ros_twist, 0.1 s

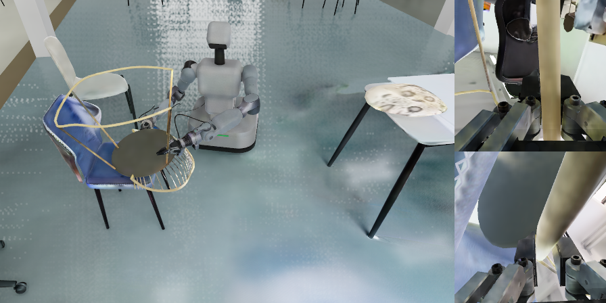R 458 -454 497, 92 13 38, -39 52 76, 15. L 797 -208 628, 64 -76 -8, 73 65 -21, 10. Camera 2007 307 1707, -76 -9 -64, -13 99 2

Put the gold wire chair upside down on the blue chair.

right_twist: {linear: {x: -0.004, y: -0.009, z: -0.014}, angular: {x: -0.03, y: -0.03, z: -0.03}}
right_gripper: {position: 0.000}
left_twist: {linear: {x: -0.001, y: -0.015, z: -0.015}, angular: {x: -0.03, y: -0.03, z: 0.02}}
left_gripper: {position: 0.000}
